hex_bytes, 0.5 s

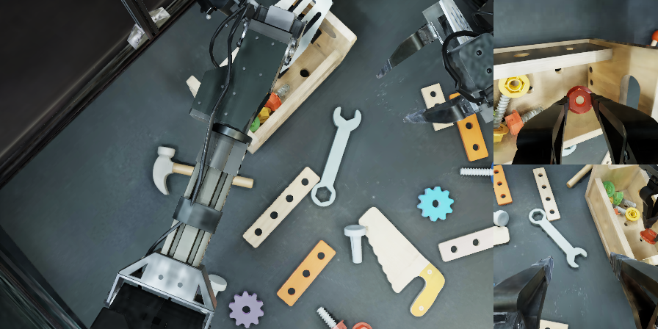R 194 614 122, -68 66 -33, -52 -11 85, 59. L 61 686 211, 17 93 32, 65 -35 67, 23. Camera 763, 0 100 5, 100 0 0

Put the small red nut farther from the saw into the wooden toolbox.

8008008008008008000007F57C38AB800800800FFF
